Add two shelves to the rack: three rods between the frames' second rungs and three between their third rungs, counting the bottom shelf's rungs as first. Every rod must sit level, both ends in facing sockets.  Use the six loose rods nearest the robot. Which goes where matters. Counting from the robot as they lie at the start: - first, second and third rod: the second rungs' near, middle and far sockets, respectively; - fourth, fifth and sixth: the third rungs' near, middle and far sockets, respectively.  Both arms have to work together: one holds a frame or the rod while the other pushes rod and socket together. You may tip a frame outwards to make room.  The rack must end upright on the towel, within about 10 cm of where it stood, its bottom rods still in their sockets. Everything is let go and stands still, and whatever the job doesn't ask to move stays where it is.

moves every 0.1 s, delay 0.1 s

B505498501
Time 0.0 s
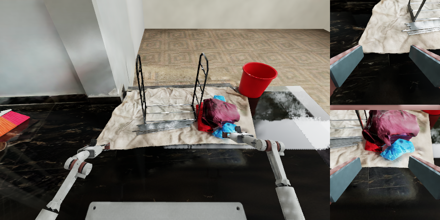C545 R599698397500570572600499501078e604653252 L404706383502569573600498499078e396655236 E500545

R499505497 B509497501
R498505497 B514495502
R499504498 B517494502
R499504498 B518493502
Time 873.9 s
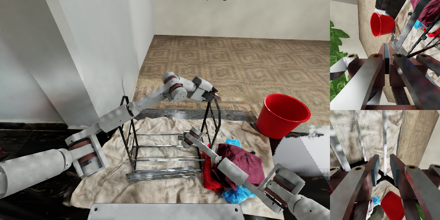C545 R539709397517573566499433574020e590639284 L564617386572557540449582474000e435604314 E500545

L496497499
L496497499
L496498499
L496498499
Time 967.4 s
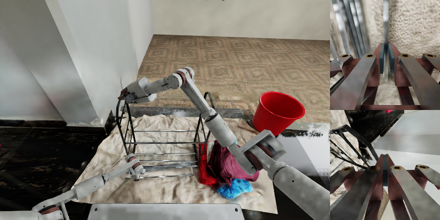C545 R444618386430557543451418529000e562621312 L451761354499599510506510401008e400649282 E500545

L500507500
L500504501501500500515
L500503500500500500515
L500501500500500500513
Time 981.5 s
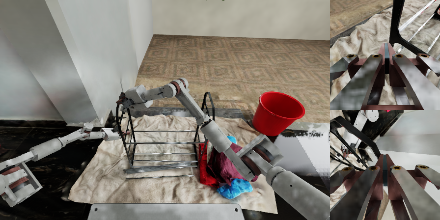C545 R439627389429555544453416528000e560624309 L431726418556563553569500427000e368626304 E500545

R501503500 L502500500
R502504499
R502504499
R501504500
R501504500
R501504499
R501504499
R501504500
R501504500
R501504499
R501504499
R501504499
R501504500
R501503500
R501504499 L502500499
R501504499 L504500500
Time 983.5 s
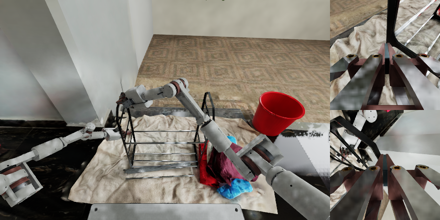C545 R439627389429555544453416529000e560624309 L433726418556563553569500428000e368626305 E500545

R501504499 L502500499
R501504499
R501504500
R501504500
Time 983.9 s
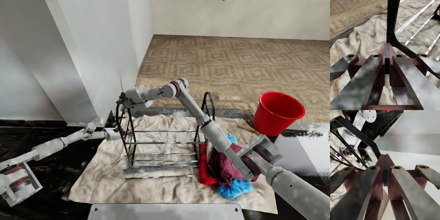C545 R439627389429555544453416528000e560624309 L434726418556563554569501427000e369626305 E500545

R501504499
R501504499
R501504499
R502504499
R501504500
R501504500
R501504499
R501504499
R501504499
R501504500 L501500500
R501504500 L502500500
R501504499 L503500500
R501504499 L504500500
R501504499 L503500500
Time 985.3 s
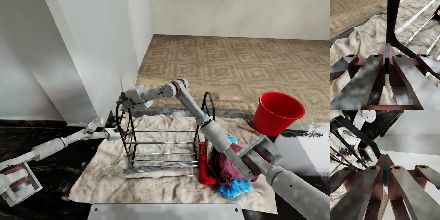C545 R439627389429555544453416529000e560624309 L434726418556563554569500428000e369626305 E500545

R501504500
R501504500
R502504499
R501504499
R501504499
R501504499
R501504500
R501504500
R501504499
R501504499
R501504499
R501504499
R501504500 L494500499
R501503500 L488500497
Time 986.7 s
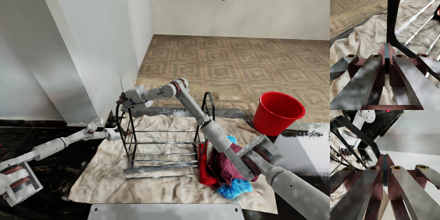C545 R439627389429555544453416529000e560624309 L435726418556563553569500427000e368626305 E500545

R501503500 L488500497
R500502500 L487501497
R500500500 L486501497
R500500500 L487500498
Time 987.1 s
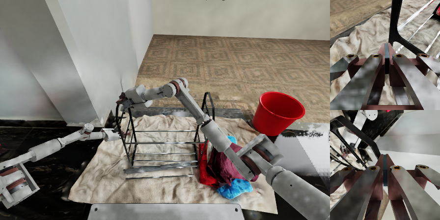C545 R439627389429555543453417529000e560623309 L430726417556563553569500427000e366626303 E500545

R499497501 L494500499
R498494502
R499492501
R500490500
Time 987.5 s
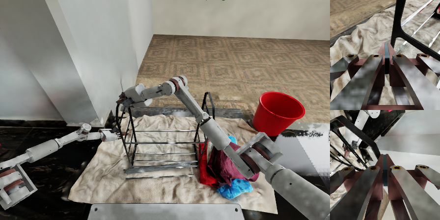C545 R439627390430557543451418529000e559622310 L428726417556563553569500428000e365626303 E500545

R500490500
R500490500
R500491500
R500494500
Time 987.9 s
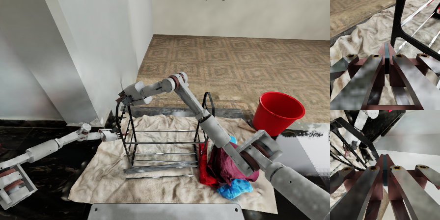C545 R439624390430557543451418530000e559620311 L428726417556563553569500427000e365626303 E500545

R503497499500500500518
R505497499500500500518
R505497499500500500516
R504497499
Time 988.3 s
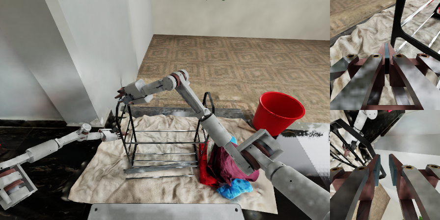C545 R441622389430557543451418529017e559620312 L428726417556563553569500427000e365626303 E500545

R504497499
R504497499
R503498499
R503498499
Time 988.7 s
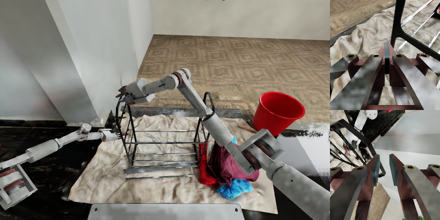C545 R442620389430557543451418529018e560620312 L428726417556563553569500427000e365626303 E500545

R503498499
R503498500
R503498500
R503498499
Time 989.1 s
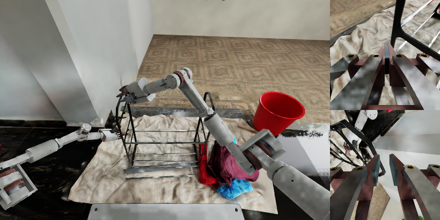C545 R443620388430557543451418529018e561620312 L428726417556563553569500427000e365626303 E500545

R504498499
R504498499
R503498499
R502498499
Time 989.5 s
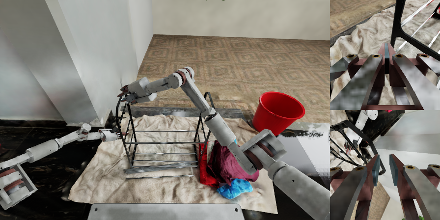C545 R444619388430557543451418529018e562620312 L428726417556563553569500427000e365626303 E500545

hold
hold
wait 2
R503505500499501500500e503502499
R510517497497503498500e509505499
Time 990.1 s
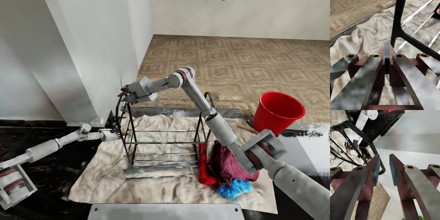C545 R445619388430557543451418530018e564621312 L428726417556563553569500427000e365626303 E500545

R520534493494505496500e517509498
R530550488492508494500e525513496
R540564482490511491500e532516494
R548573476489512490500e536517492
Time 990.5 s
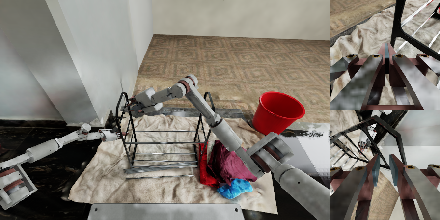C545 R457639382441568543449427546018e573626310 L428726417556563553569500427000e365626303 E500545

R554579470488513489500e541518489
R561584464488514488500e543518487
R564582458488515488500e544517485
R566578454489515489500e543515483
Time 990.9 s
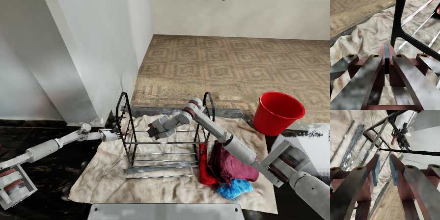C545 R481673367462584539452446569018e589633305 L428726417556563553569500427000e365626303 E500545

R564570453491514489500e541512482
R560561454492512490500e536509483
R551547459493510492500e530507485
R540534468495508493500e522504489
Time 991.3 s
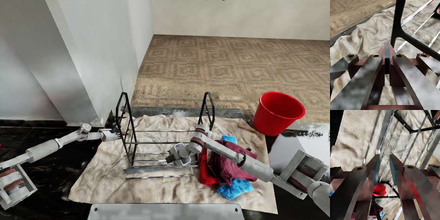C545 R506699348482593533461462584018e603637299 L428726417556563553569500427000e365626303 E500545

R523519480497504496500e513502493
R509508492e506501497
R502502499
hold
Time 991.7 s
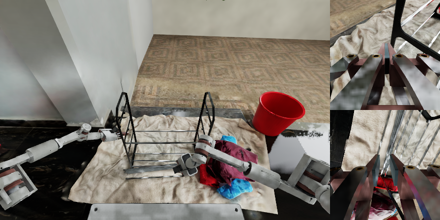C545 R512704343486594532462466586018e607638297 L428726417556563553569500427000e365626303 E500545

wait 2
R500503504500501500500e499501500
R500511514501505501500e495502499
R501522526501509501500e491504497
R504532534501512501500e486506496
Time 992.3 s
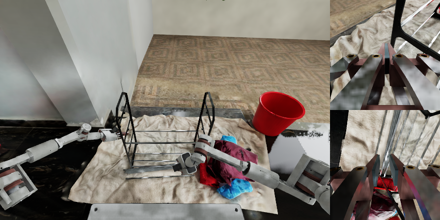C545 R512708349487593534469464588018e605639296 L428726417556563553569500427000e365626303 E500545

R508540539502515500500e483507496
R514547540502516499500e480507495
R519550537502515499500e480507494
R524549531503514498500e481507493
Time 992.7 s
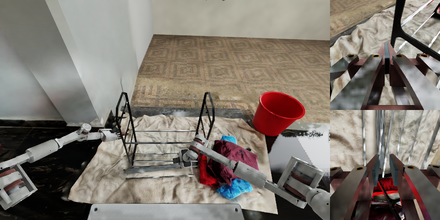C545 R518727367496592539490461591018e598641294 L428726417556563553569500427000e365626303 E500545

R526546524503512497500e482506493
R524540518502509497500e484505494
R520530511501507498500e488504496
R512518505501504499500e493502497
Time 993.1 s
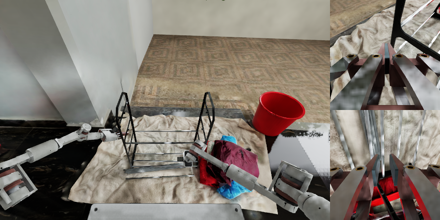C545 R528744376505590542502458591018e592643292 L428726417556563553569500427000e365626303 E500545

R504507501e497501499
hold
hold
hold
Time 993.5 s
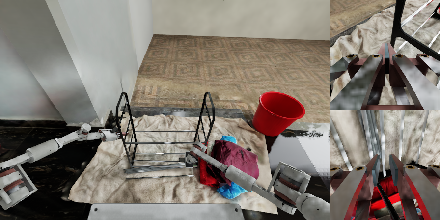C545 R529745376506590543503457590018e591644292 L428726417556563553569500427000e365626303 E500545

hold
R500504502
R501508503
R501508503
R500508502e487508487
R500507502e485510483
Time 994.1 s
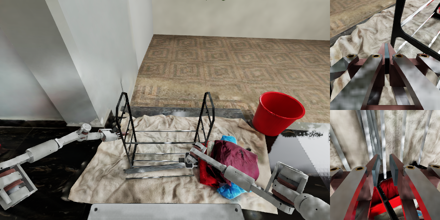C545 R530748378506590544502456590018e589644291 L428726417556563553569500427000e365626303 E500545

R499508498
R499505501
R500505501
R500504502e490504492
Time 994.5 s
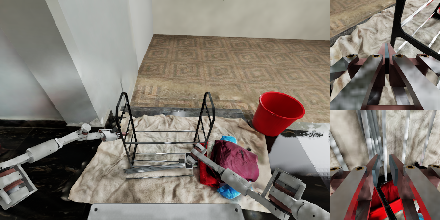C545 R530751378506590543503457590018e585647287 L428726417556563553569500427000e365626303 E500545

R501504502e489504491
R499505499
R500504500
R500504501
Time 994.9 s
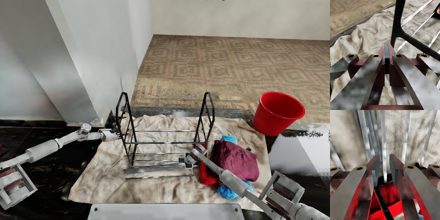C545 R530753379506590543503457590018e582647286 L428726417556563553569500427000e365626303 E500545

R500504501
R500504501
R500503502
R500503502
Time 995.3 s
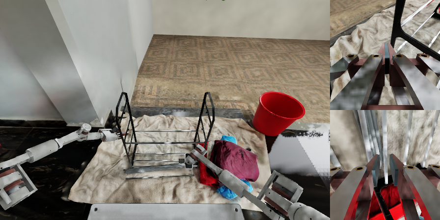C545 R530754379506590543503457590018e581647286 L428726417556563553569500427000e365626303 E500545

R500504501e493501497
R500504501e493501497
R499503500
hold
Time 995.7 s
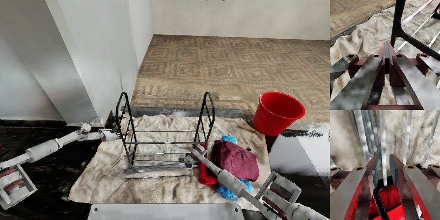C545 R530755380506590543503457590018e579647286 L428726417556563553569500427000e365626303 E500545

hold
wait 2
R500502501
R500503502
R500504502499500500500
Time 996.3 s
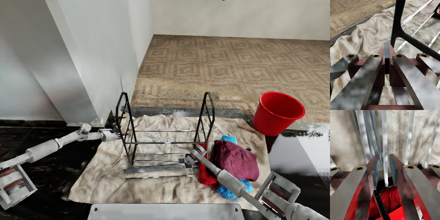C545 R530756380506590543503457590018e578647286 L428726417556563553569500427000e365626303 E500545

R501504501
R501503502499499500500
R500502501
R500502502
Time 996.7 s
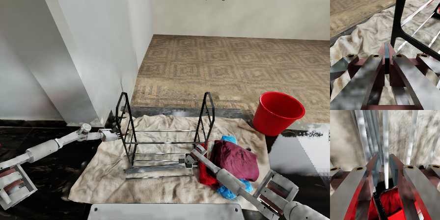C545 R530758381506591541502458591018e577646287 L428726417556563553569500427000e365626303 E500545

R500503502
R500503502
R500503502499500499500
R500503502
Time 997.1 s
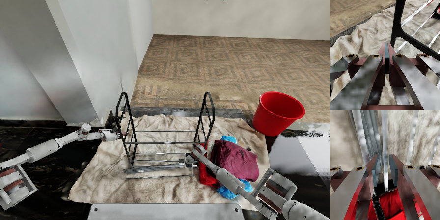C545 R531759381506591541502459591018e576645288 L428726417556563553569500427000e365626303 E500545

R499502502
R500501500500499500483
R500500500500499500483
R500500500500500500492
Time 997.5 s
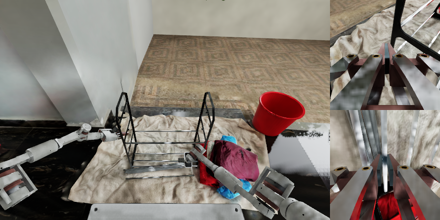C545 R530760382506591541501459591008e574644289 L428726417556563553569500427000e364625303 E500545

R501500500500500500493
R500500500500500500493
R500500500500500500493
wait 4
L499492504501500500500e495497501
L497469514504503500500e487489504
L494440525508506501500e478478508
L492411533511508502500e469466510
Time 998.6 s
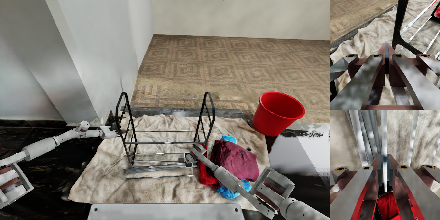C545 R530760382506591541501459591008e574644289 L428713422559560554565504424000e359620304 E500545

L491391531513511503500e463457510
L489377524514513505500e459449507
L489370512515514506500e456443503
L489371497515514508500e455439496
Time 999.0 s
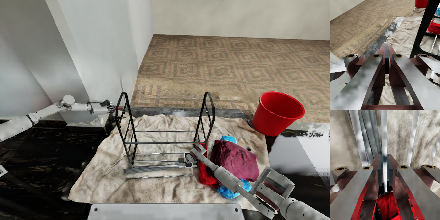C545 R530760382506591541501459591008e574644289 L424663431565553554550524417000e343601306 E500545

L488379483513513510500e457439490
L488391472512512511500e461441484
L489406465511510511500e465445479
L489424462510508511500e471453477
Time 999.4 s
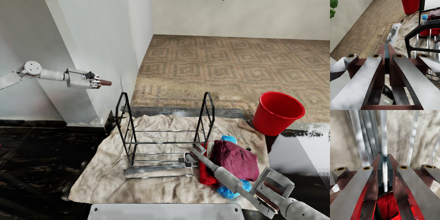C545 R530760382506591541501459591008e574644289 L421617420567554551529545415000e327578301 E500545

L490442464508507510500e477462477
L492460471505505507500e484472482
L495477483503502504500e491484489
L498492494e497494496
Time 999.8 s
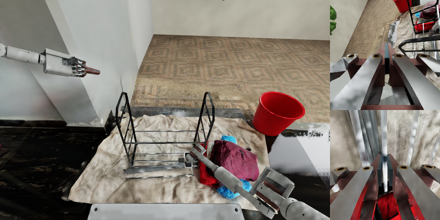C545 R530760382506591541501459591008e574644289 L417598408565557551518554418000e319565294 E500545

hold
hold
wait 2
L504502501500501501500e502502503
L515510502501503503500e508508511
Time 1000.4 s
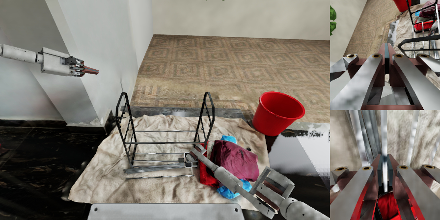C545 R530760382506591541501459591008e574644289 L418599408564557551516554418000e320565295 E500545

L532521503502507505500e517516521
L549530503503510506500e527524531
L564536502505512508500e537531537
L577539499506515509500e547537540
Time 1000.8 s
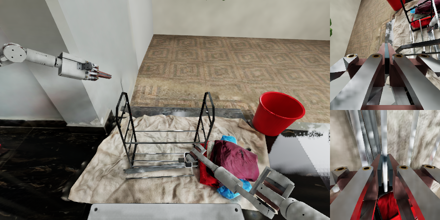C545 R530760382506591541501459591008e574644289 L436610410565561546500560420000e331574305 E500545

L589538495507517509500e557540541
L598534491509517509500e566541538
L605529485511517508500e573541533
L608521479512516507500e578539526
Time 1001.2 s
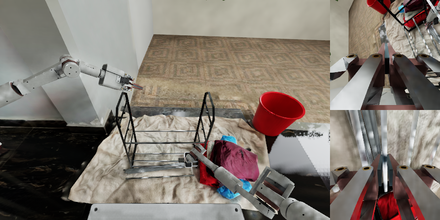C545 R530760382506591541501459591008e574644289 L476624407566565539472568433000e357590320 E500545

L608512474513516506500e581536519
L605502471513515505500e581531512
L598493469513512503500e578525505
L588486468512510501500e571519499
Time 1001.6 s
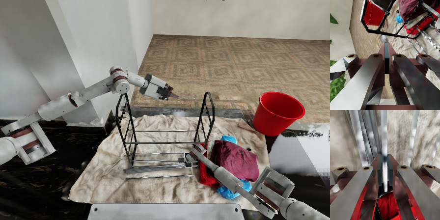C545 R530760382506591541501459591008e574644289 L518626396568563538454577455000e388602326 E500545

L575482469511509501500e563514496
L561481473509507500500e552509494
L544484479507505500500e538506494
L525490487504503500500e522503496
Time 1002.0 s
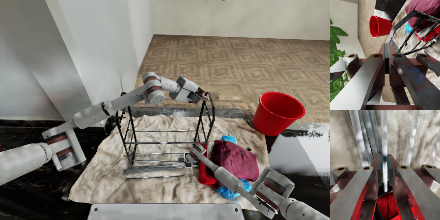C545 R530760382506591541501459591008e574644289 L544619385571558540450582471000e410607325 E500545

L510496495e508501498
L502500499
hold
hold
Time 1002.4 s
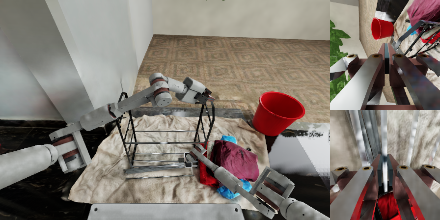C545 R530760382506591541501459591008e574644289 L547618384572557539450582473000e414608324 E500545

hold
L503504504
L505508506
L505509506e514513490
L505509506e516515488
L506508504
